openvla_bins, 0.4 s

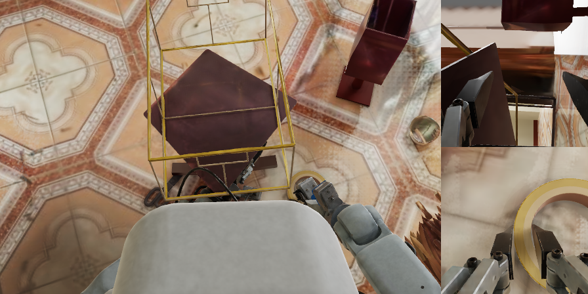R 194 137 1386, -33 -11 94, 81 -55 22, 19. L 100 -18 1194, 63 -75 21, 5 31 95, 68. Camera 1354, 0 -37 -93

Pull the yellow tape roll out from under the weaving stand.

150 140 126 127 143 164 15 148 146 137 127 129 129 192
